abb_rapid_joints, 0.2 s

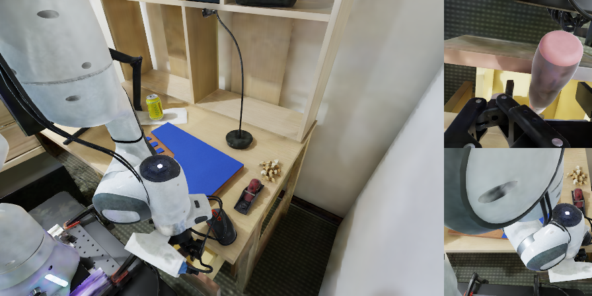R joints -42 16 4 -165 16 181 -64, 240 -221 -12, 0 0 -100, -14 99 0, 71. Camera 82 -477 616, 61 44 -65, 58 -82 -1
MoveAbsJ [-42.5,16.0,4.0,-165.1,16.3,181.3,-64.1], vmax, fine, tool0;
g_MoveTo 70.9;

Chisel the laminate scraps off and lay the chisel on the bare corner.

MoveAbsJ [-42.9,17.0,4.5,-164.5,16.7,181.5,-64.3], vmax, fine, tool0;
g_MoveTo 70.7;
